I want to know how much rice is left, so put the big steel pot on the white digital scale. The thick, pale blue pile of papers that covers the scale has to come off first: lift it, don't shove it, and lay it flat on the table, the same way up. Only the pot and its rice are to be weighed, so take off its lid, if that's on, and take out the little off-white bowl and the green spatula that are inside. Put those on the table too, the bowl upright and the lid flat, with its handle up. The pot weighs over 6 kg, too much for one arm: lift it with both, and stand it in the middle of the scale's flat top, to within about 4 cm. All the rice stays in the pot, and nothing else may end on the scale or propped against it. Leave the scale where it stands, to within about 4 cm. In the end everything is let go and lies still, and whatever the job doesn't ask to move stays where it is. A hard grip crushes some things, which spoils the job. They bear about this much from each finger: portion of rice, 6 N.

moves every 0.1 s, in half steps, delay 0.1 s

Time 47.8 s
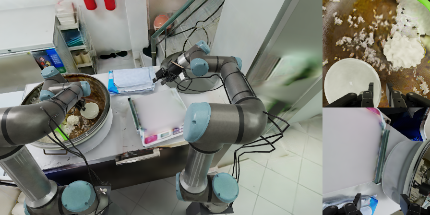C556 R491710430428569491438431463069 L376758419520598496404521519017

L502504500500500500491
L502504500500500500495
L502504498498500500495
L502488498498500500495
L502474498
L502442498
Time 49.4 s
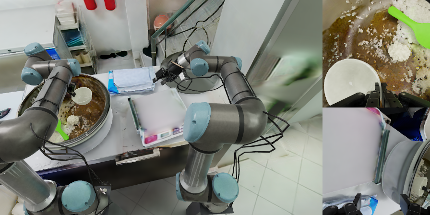C556 R491710430428569491438431463069 L374721420521598497403521510006

L403376548500446500495
L389390555500446500495
L380400560500446498495
L375404563500444498495
L373406562500444498495
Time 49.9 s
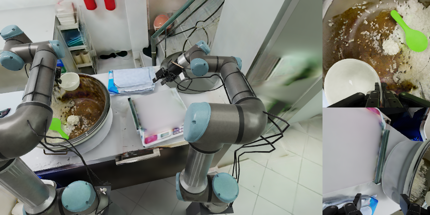C556 R491710430428569491438431463069 L358701428520598504404521481006

L371408564500444500495
L371408564500444500495
L371410562500444500495
L371410562500444500495
L378416557500444500495
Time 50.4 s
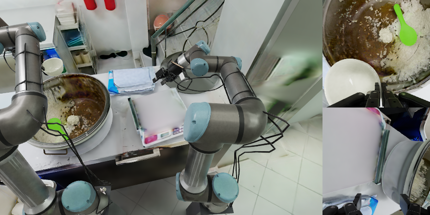C556 R491710430428569491438431463069 L341688437519598509412521456006

L387422555500446500495
L417444538500458500495
L444464526500472500495
L469480512500484500495
L484492507500492500495
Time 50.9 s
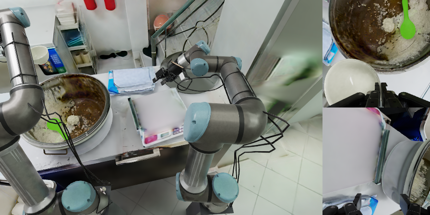C556 R491710430428569491438431463069 L326678444516598514425521437006

L491496502
L496500501
hold
hold
hold
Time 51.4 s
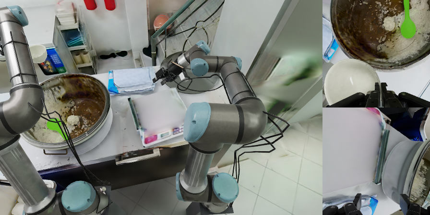C556 R491710430428569491438431463069 L325677445515598514427521435005

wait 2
L490520510
L462578535
L421662568
L382756593
L397726579
L378786578
L410718553
